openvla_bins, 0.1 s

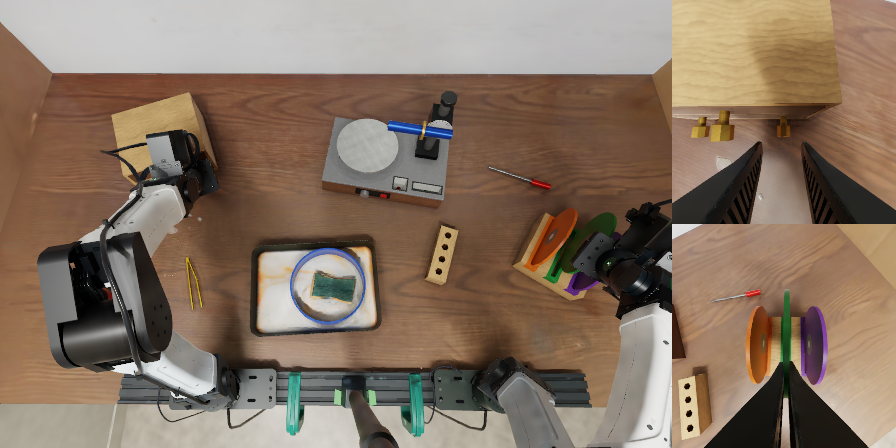R 459 49 640, 32 -18 93, 83 52 -18, 5. L -309 -104 806, -19 -24 95, 94 -32 11, 39. Camera 786, 0 -34 -94

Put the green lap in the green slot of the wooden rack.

128 129 131 128 128 128 0 128 128 128 128 128 128 105
